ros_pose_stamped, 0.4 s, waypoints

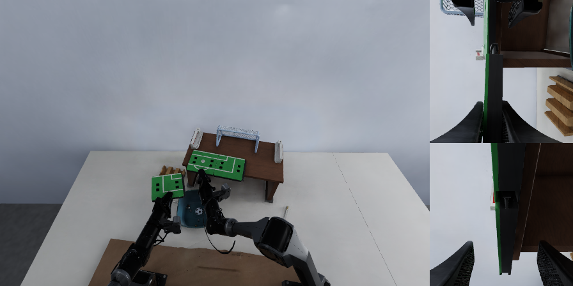R 389 115 221, 95 33 0, 0 0 -100, 53. L 275 229 236, 97 -22 -11, -10 3 -99, 14. Camera -93 33 987, 66 4 -75, 7 -100 1
right_pose: {position: {x: 0.3890, y: 0.1147, z: 0.2213}, orientation: {x: -0.576, y: 0.413, z: -0.408, w: 0.576}}
right_gripper: {position: 0.0531}
left_pose: {position: {x: 0.2746, y: 0.2293, z: 0.2358}, orientation: {x: -0.462, y: 0.582, z: -0.520, w: 0.421}}
left_gripper: {position: 0.0139}

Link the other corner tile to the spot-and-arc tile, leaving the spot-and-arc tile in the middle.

right_pose: {position: {x: 0.4167, y: 0.1237, z: 0.2224}, orientation: {x: -0.575, y: 0.413, z: -0.408, w: 0.576}}
right_gripper: {position: 0.0539}
left_pose: {position: {x: 0.2746, y: 0.2307, z: 0.2365}, orientation: {x: -0.465, y: 0.579, z: -0.520, w: 0.422}}
left_gripper: {position: 0.0000}
